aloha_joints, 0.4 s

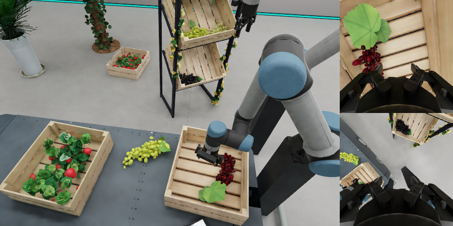R joints -204 -117 116 -88 -90 17, 325 -242 584, 0 1 -100, -64 -76 -1, 85. L joints -193 -48 134 -177 -90 -82, 433 288 127, 1 0 -100, 94 -35 1, 85. Camera 549 861 1123, 10 -66 -74, -99 -15 0
[-3.372, -0.845, 2.343, -3.081, -1.572, -1.437, 1.00, -3.553, -2.049, 2.024, -1.540, -1.564, 0.292, 1.00]

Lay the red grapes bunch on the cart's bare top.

[-3.378, -0.806, 2.548, -3.242, -1.607, -1.659, 1.00, -3.553, -2.049, 2.024, -1.540, -1.564, 0.292, 1.00]
